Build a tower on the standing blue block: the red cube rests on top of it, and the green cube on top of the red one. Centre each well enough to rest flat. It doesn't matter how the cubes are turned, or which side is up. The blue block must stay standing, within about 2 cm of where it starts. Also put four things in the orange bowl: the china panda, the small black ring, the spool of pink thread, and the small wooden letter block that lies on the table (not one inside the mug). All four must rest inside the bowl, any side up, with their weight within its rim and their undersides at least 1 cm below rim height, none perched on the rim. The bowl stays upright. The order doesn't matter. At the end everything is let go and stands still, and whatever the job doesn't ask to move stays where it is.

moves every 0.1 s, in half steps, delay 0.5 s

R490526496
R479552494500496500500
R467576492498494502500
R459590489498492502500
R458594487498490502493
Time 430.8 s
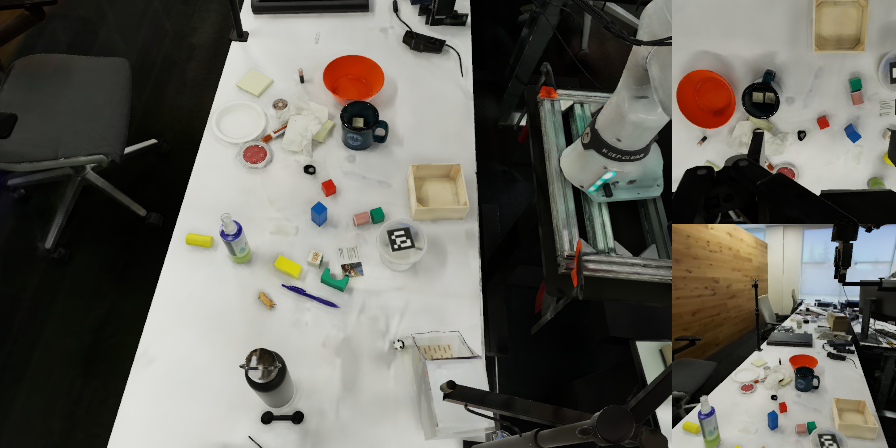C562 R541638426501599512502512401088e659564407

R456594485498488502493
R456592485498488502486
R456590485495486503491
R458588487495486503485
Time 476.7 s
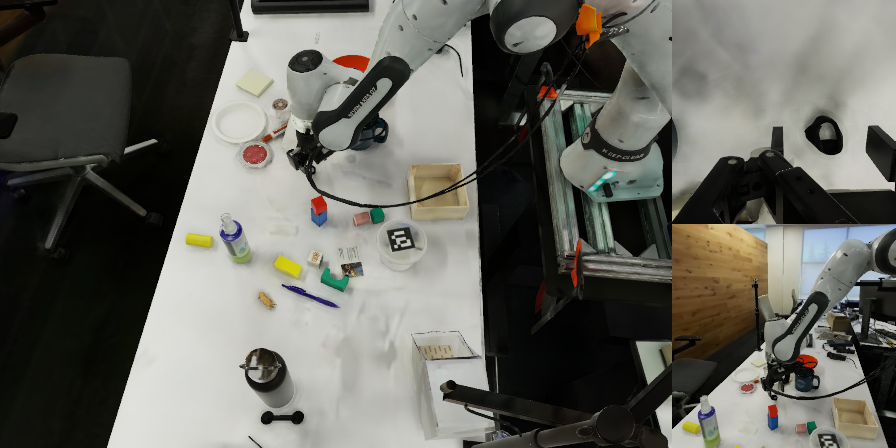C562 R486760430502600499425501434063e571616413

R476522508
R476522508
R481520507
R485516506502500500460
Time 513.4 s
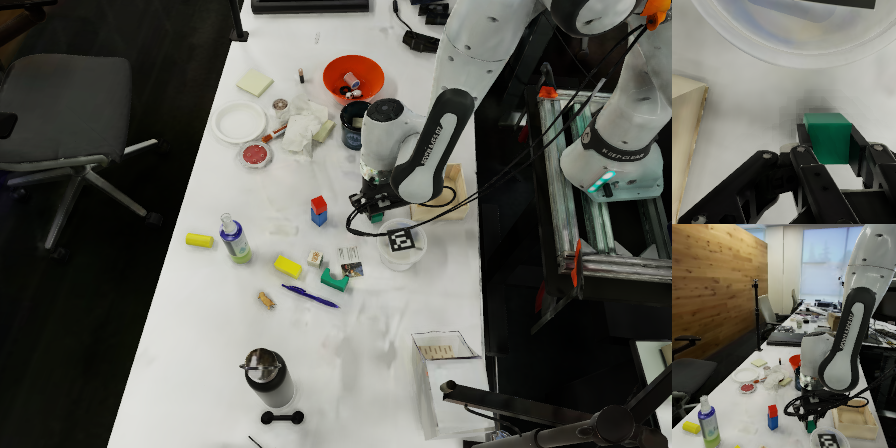C562 R523759395503600491406500466029e581598401

R428434504505480497490
R448450506505486497490
R450464506507488497490
R454476509507488497490
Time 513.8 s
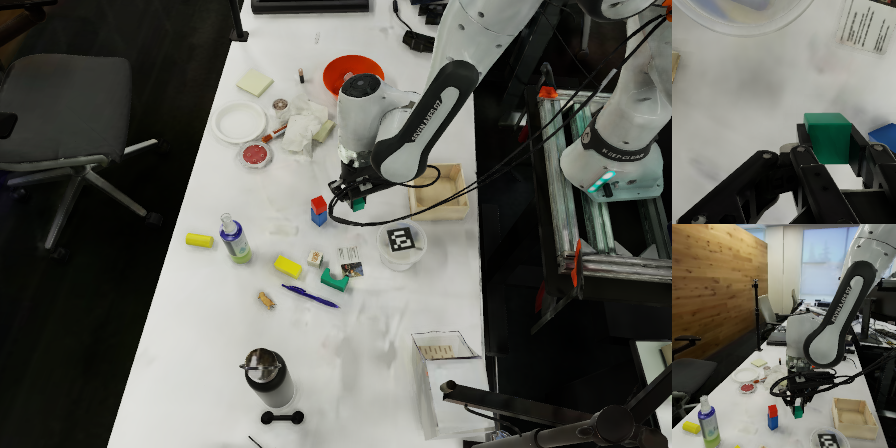C562 R510744394503599490409498458029e585592401

R454480509507490497490
R464482510507492497490
R472492510507494497490
R480498511507494497490
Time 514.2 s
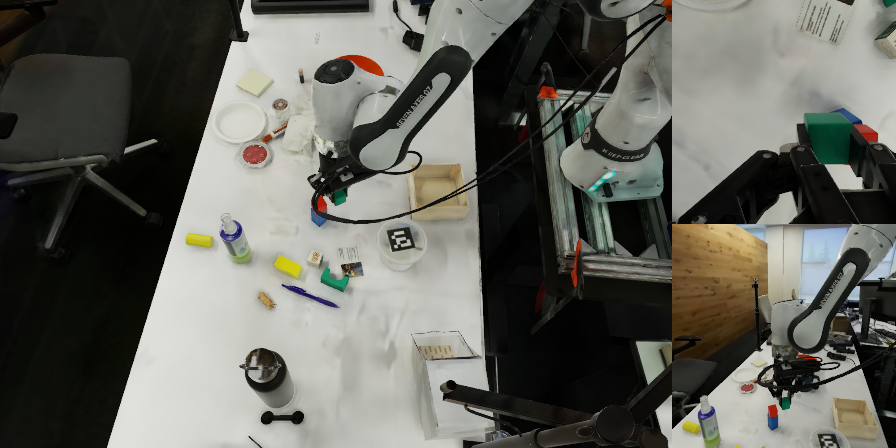C562 R500737393503599490413498451029e585593401

R486502512507494497490
R488502510507494497490
R488500510507496497490
R488498510507496497490
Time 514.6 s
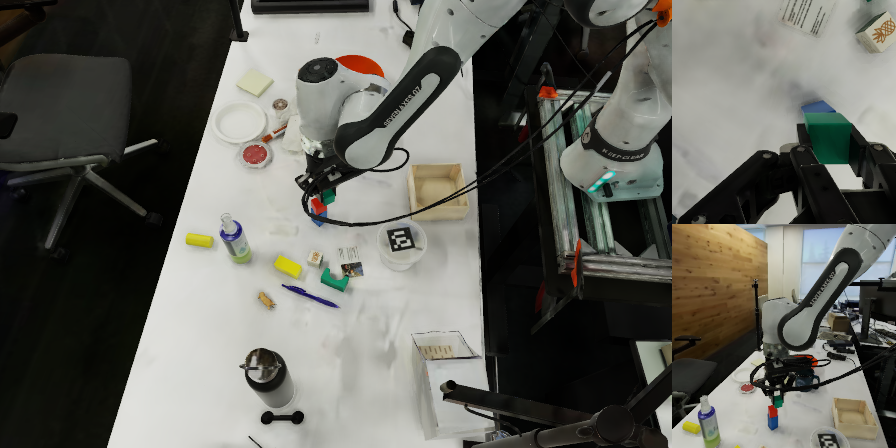C562 R494737392504599490415498448029e583596401

R488496510507496497490
R492492509507496497490
R496488510505496497490
R500486510505498497490
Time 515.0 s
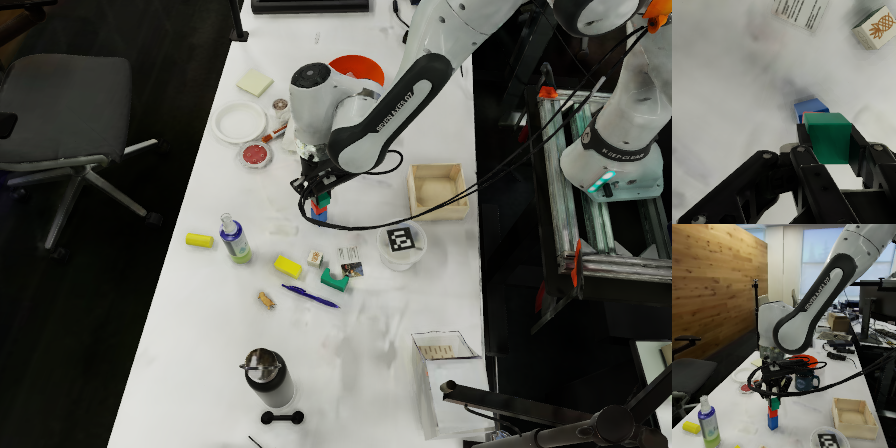C562 R492740392504599490416498446029e581599400

R502486511505498497490
R502486511
R504486511
R502486511
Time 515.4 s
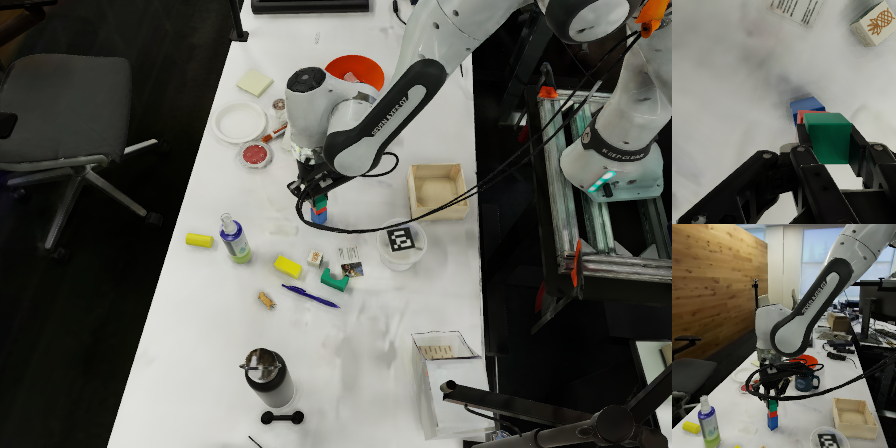C562 R491741392504599491416498445029e579601400

R502488511
R501488506
R502490502
R504492499
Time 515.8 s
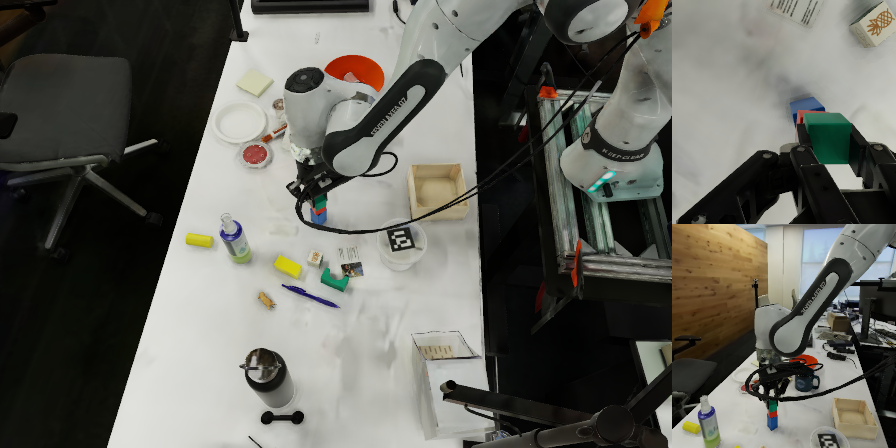C562 R491741392505599491417499444029e579601400

R505492497
R505494497
R504494499
R506496499
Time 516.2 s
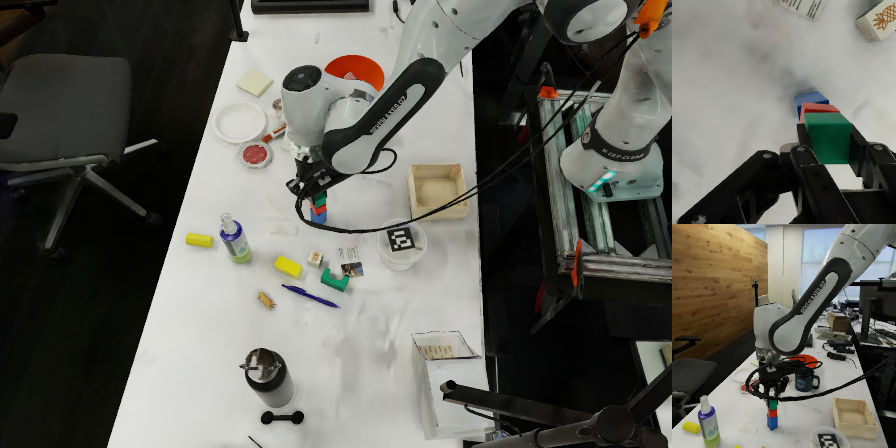C562 R490740393506600492417500444029e579601400

R506500501
R506500501
R506502501
hold
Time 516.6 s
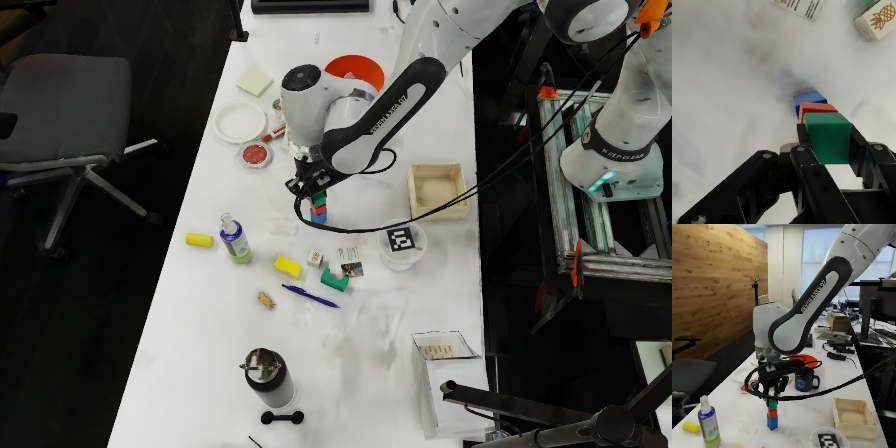C562 R490739393506600492417501444029e579600400

hold
hold
hold
hold
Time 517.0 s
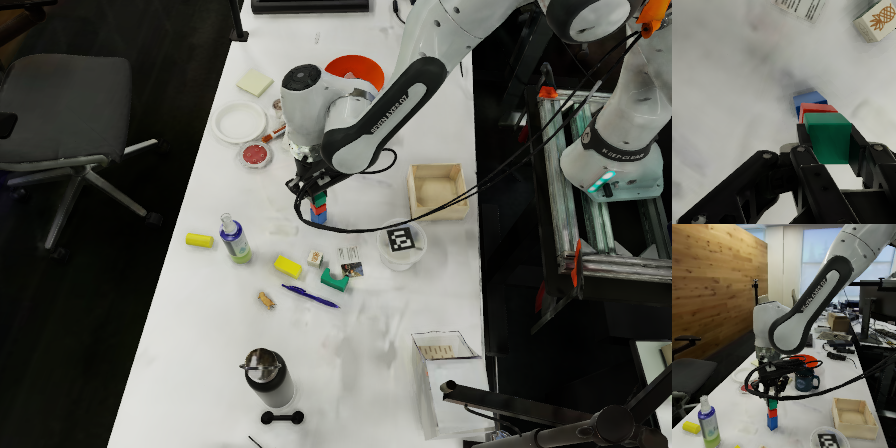C562 R491739393506600493417501444029e580600400

R496506501
R494512501
R494514501
R494514501
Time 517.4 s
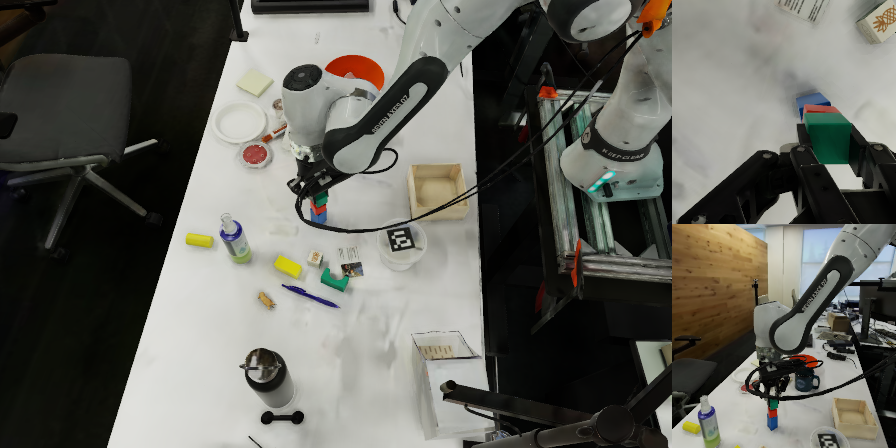C562 R492740393507600493417501444029e580600400

R492514501
R492512501
R492512501
R492512501
R490512500
R490510500
R490506500
R490502500
R494500499
R496500499
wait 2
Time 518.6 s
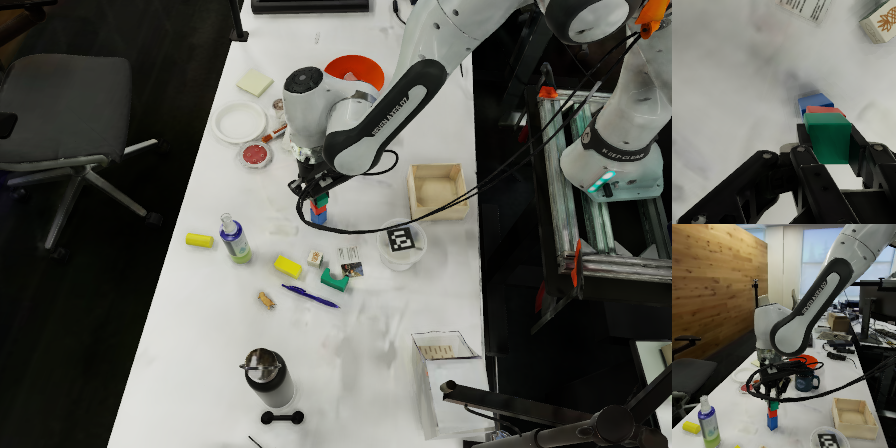C562 R491741393506600493417501445029e579601400

hold
hold
R502500500500500500531
R502500500500500500531
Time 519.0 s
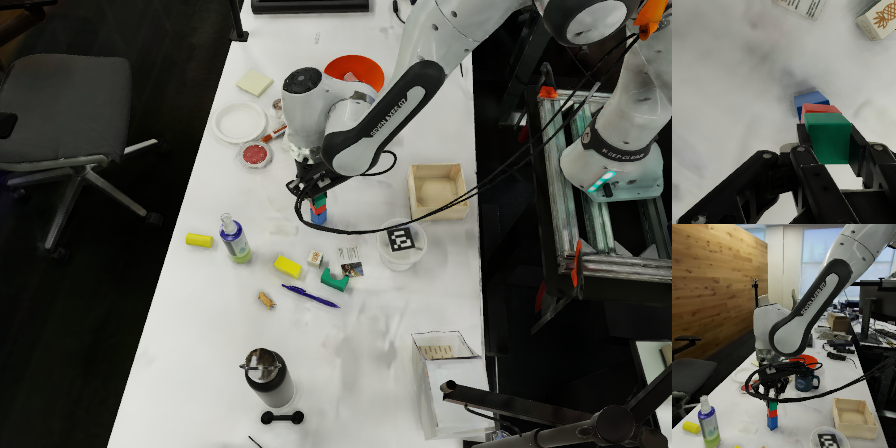C562 R490741393506600493417501445029e579601400

R502500500500500500530
R502500500500500500522
R500498500500500500513
hold
hold
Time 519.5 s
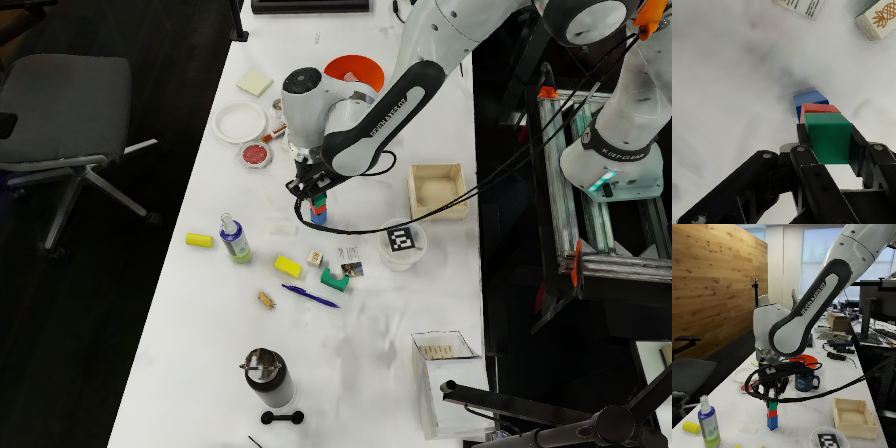C562 R490741393506600493417501445037e579601400

hold
hold
hold
hold
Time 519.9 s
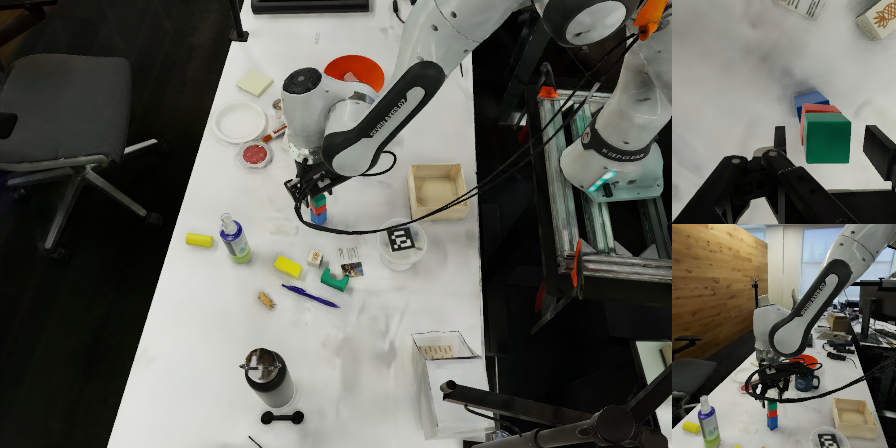C562 R490741393506600493417501445060e579601400

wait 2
R500470500
R500440502
R500422478502492500500
R506412454502484500500
R514434429504474499500
R520460414505468497500
R525492411505464497500
R524512415505460497500
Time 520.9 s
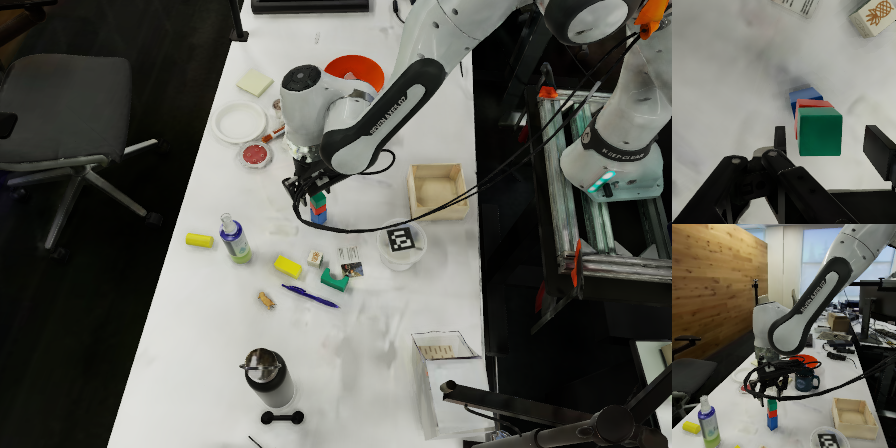C562 R488737393504600493417499444060e580600399

R518528426504458499500
R513544433506458501500
R505562444506458503500
R498574449505458505500
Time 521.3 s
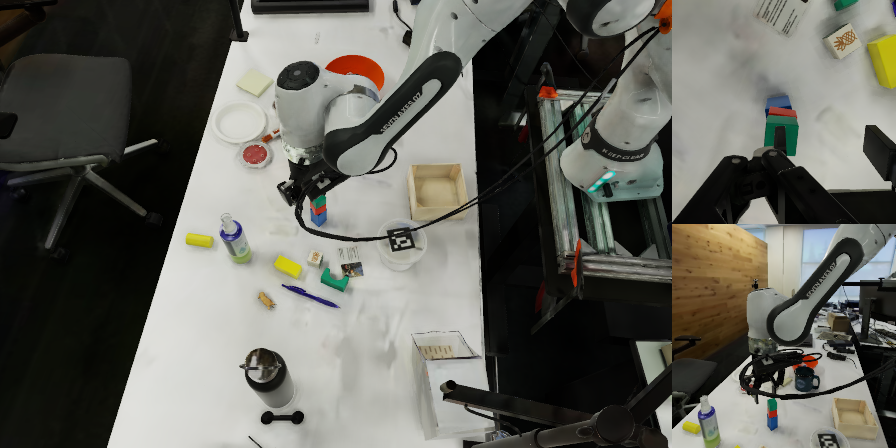C562 R487729383503600494424498435060e583596397

R494580463503460505500
R490578472503466505500
R489568482501472504500
R488546488501480504500
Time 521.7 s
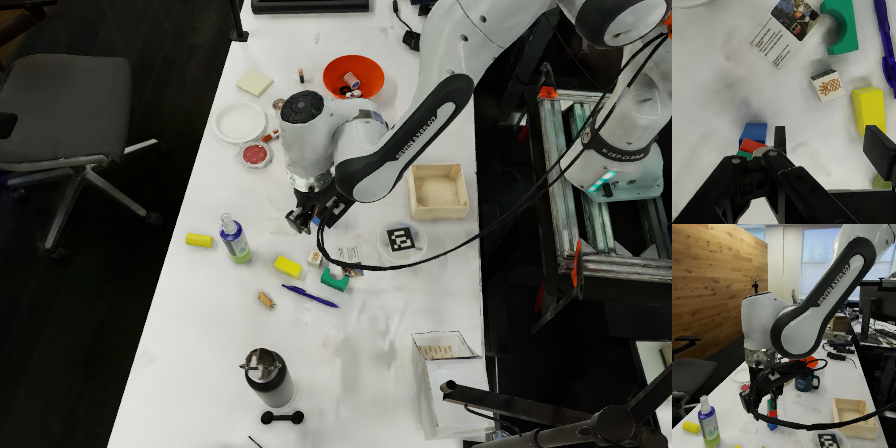C562 R491733370504600497440500420060e583598392

R489536490502484502500
R489530492502488502500
R491528492502488502500
R493530493499490504500
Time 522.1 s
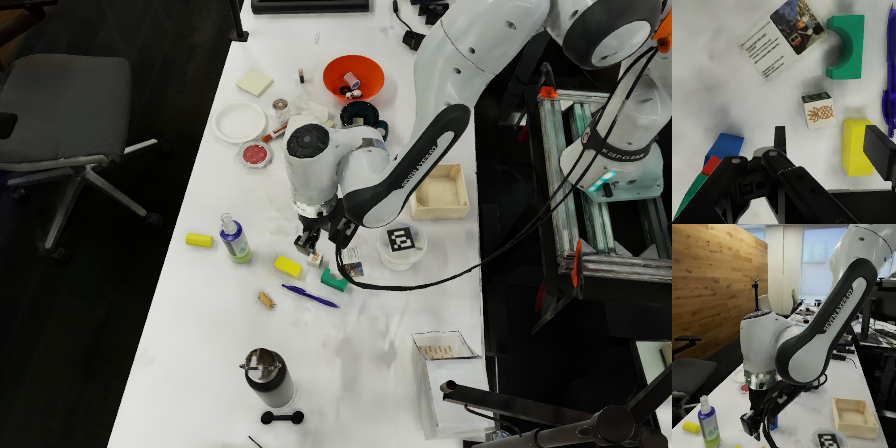C562 R491744365502600499455501411060e580604390

R493530491499490504500
R495528491500490502500
R495528493500490502500
R493524493500492502500
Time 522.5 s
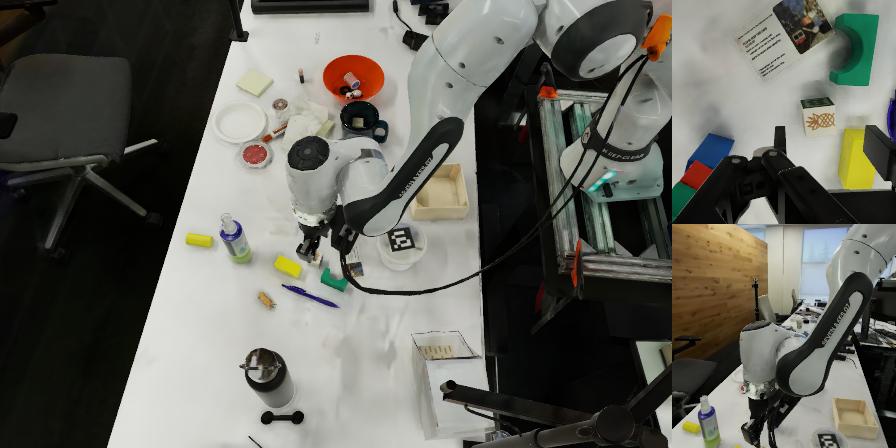C562 R491748365502600500460501408060e578607389

R493518495500494502500
R495514495
R495510495
R495508495
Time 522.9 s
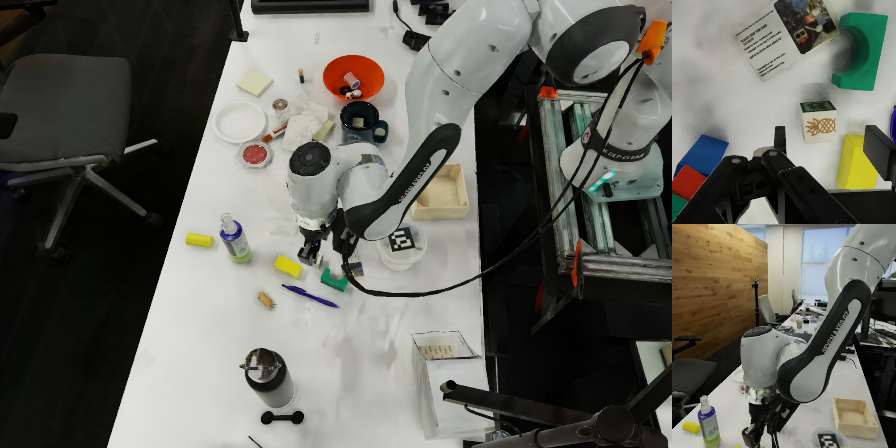C562 R491751365501600500463501407060e577609389

R495506495
R495506495
R497506495
R498506498
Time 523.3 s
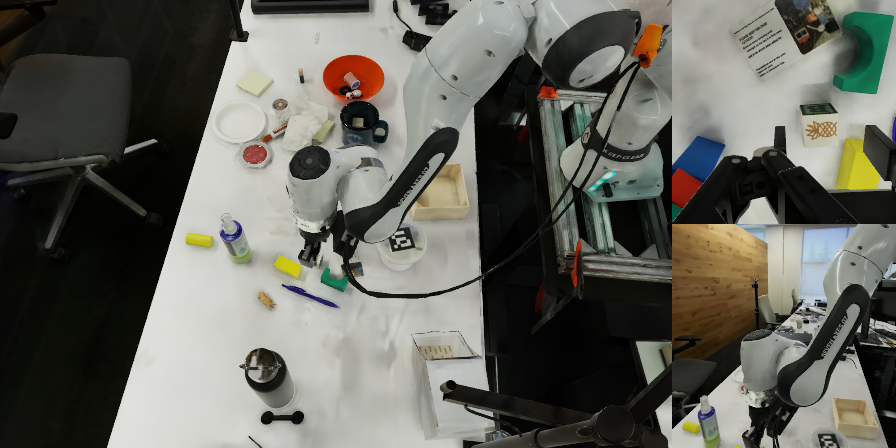C562 R491753364501600500464501407060e576611389

hold
hold
hold
hold
hold
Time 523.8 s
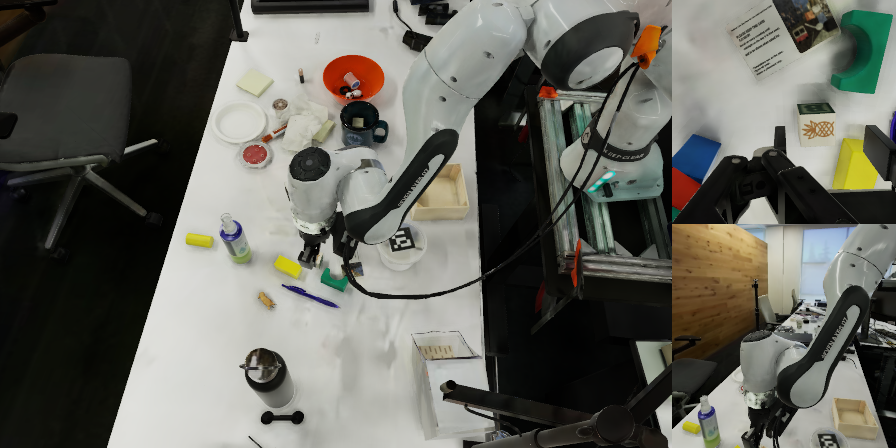C562 R490753364501600500466500406060e576611389

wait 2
R500516502500496500500
R498528502500492500500
R496538501500490500500
R494534501500492500500
R494532501
R494526499
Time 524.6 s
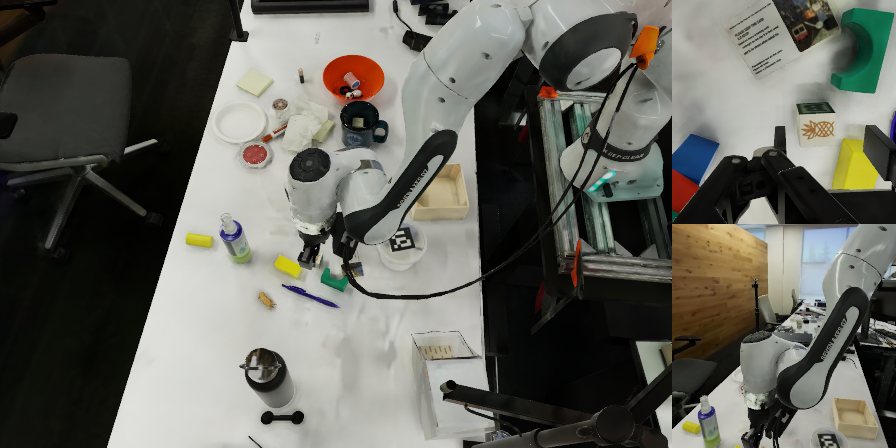C562 R490754364500600500466500406060e575612389

R494524499
R494522497
R496522499
R496522499
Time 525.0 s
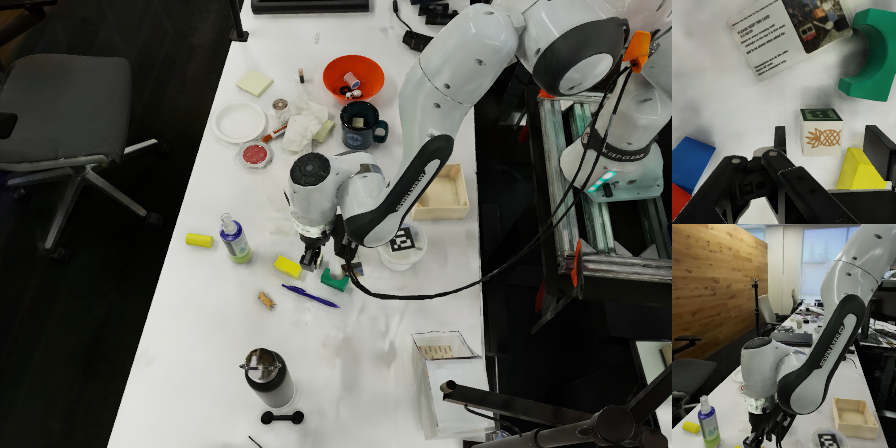C562 R490759364501600500470500405060e574615389

R496516499
R496512499
R496506499
R496504499
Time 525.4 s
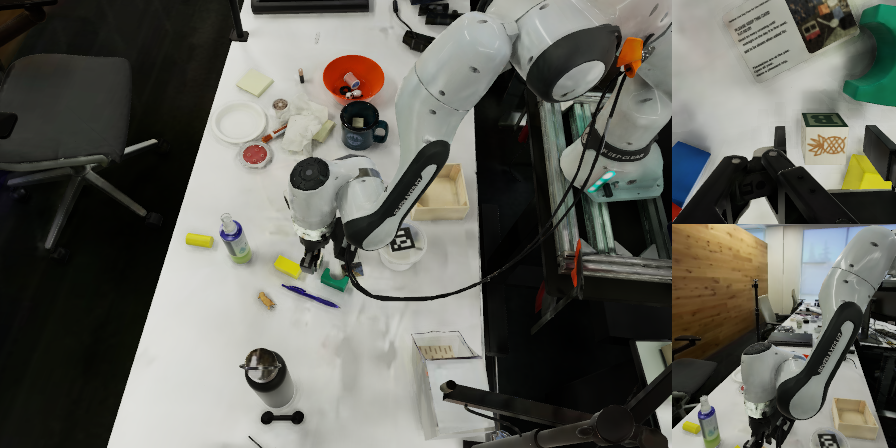C562 R490761364501600500471500404060e573617389

R498502500500500500460
R498502500500500500460
R498502500500500500460
R500502500500500500460
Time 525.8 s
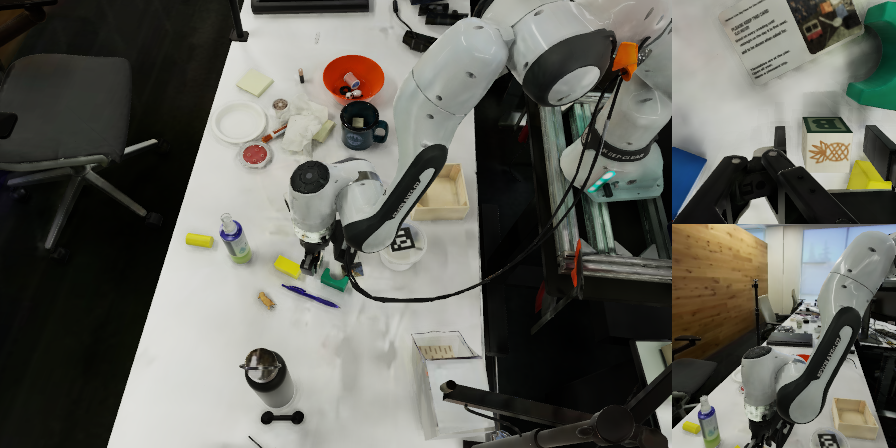C562 R490764364501600500471500404060e573619389

R500502500500500500463
R500502500500500500470
R500502500500500500470
R500502500500500500470
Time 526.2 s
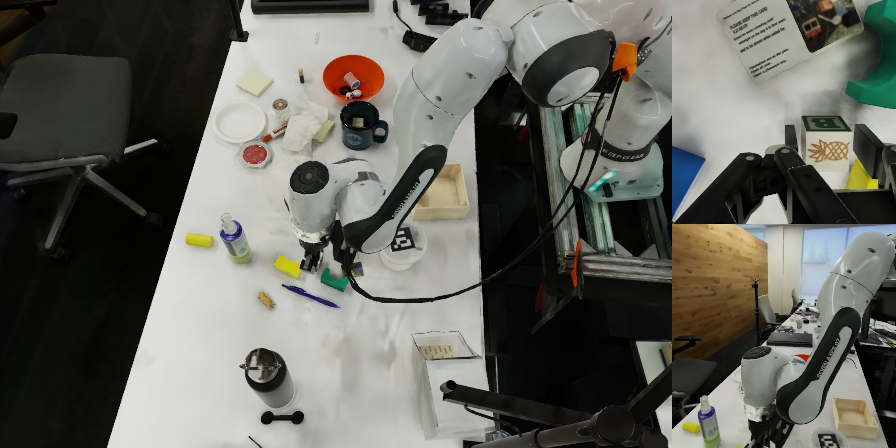C562 R489764364501600500471500404036e573619389

hold
hold
hold
hold
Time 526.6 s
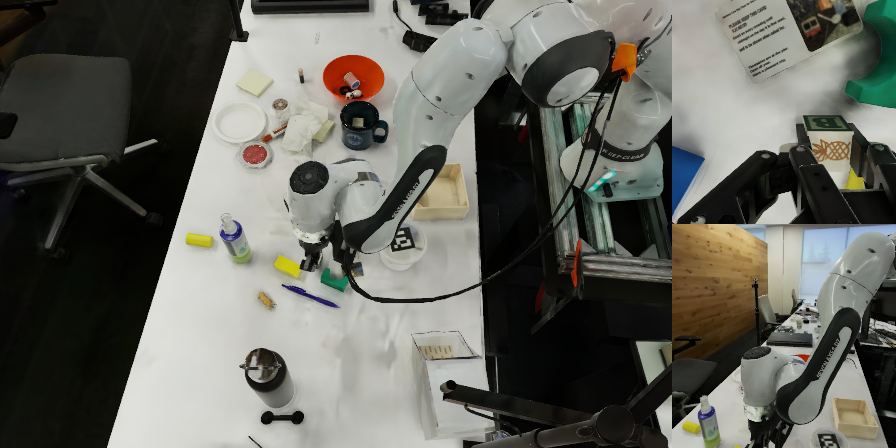C562 R489764364501600500471500404030e573619389

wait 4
R502468502
R502434502
R503388509500496500490
R510346516502494500490
R527324535503490496490
R541360535503492492490
R551362547503490492490
R560374565501488492490
R563374582501486492490
R567384596501486492490
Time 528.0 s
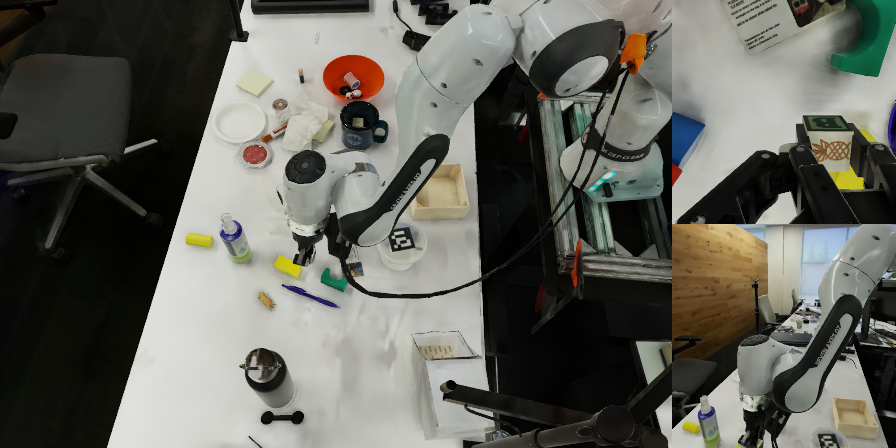C562 R484750364497600499473498404030e575612390

R568396601501486492490
R571416597501488492490
R570432593501488492490
R562452563501490494490
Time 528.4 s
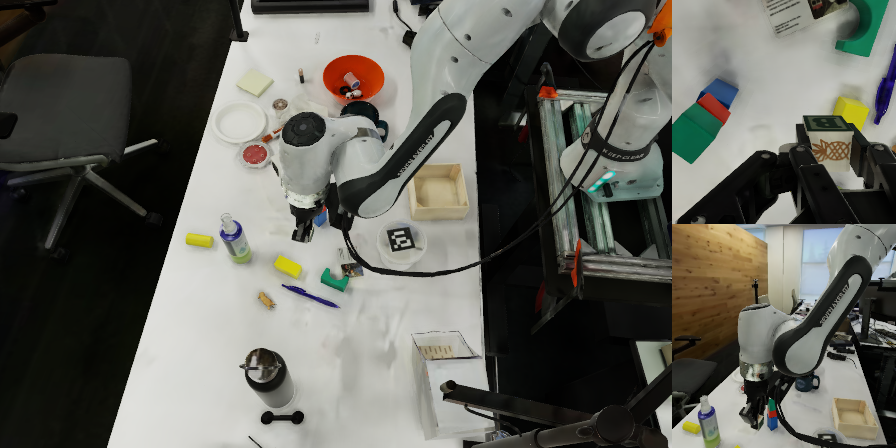C562 R485735370497600500478499402030e580601394

R561460561501490494490
R558464564501490494490
R558466577501488496490
R556466588501488496490
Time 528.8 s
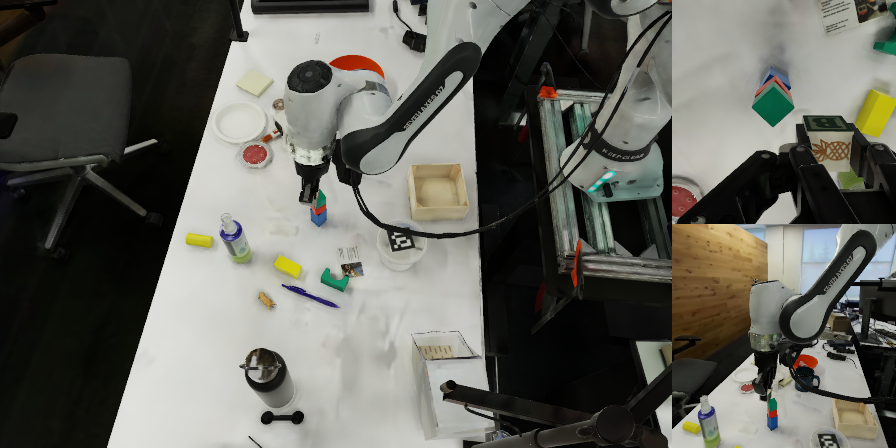C562 R489723388498600500485500401030e587591401

R555470592501488496490
R555474592500488498490
R554480590500488498490
R552484588500486500490
